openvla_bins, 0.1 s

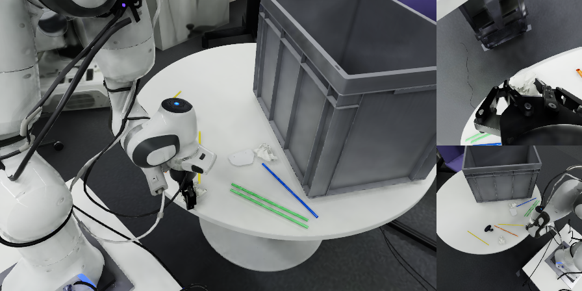R -94 160 941, 1 73 68, -38 -63 68, 63. Camera 773, -1 -73 -68

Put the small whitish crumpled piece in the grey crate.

128 128 128 128 129 129 67
